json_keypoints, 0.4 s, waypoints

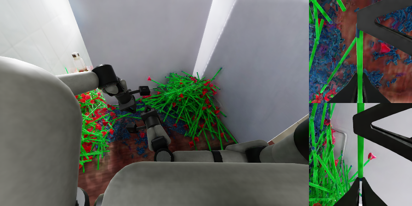R 460 93 155, 96 25 -13, 6 28 96, 3. L 449 160 141, 8 -27 -96, -96 -29 1, 5. Base. Camera 61 59 594, 70 0 -72, 1 -100 0
{"right": {"points": [344.5, 63.4, 170.7, 459.0, 89.8, 143.9, 460.4, 96.3, 165.8]}, "left": {"points": [440.1, 192.3, 256.5, 437.1, 155.9, 141.5, 461.4, 163.4, 141.3]}, "base": [0.0, 0.0, 0.000]}

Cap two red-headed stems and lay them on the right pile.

{"right": {"points": [344.2, 62.8, 170.4, 458.5, 87.8, 139.0, 460.4, 97.1, 170.7]}, "left": {"points": [440.8, 191.2, 258.0, 440.5, 155.3, 143.1, 459.6, 161.1, 142.9]}, "base": [-0.1, 0.0, -0.001]}
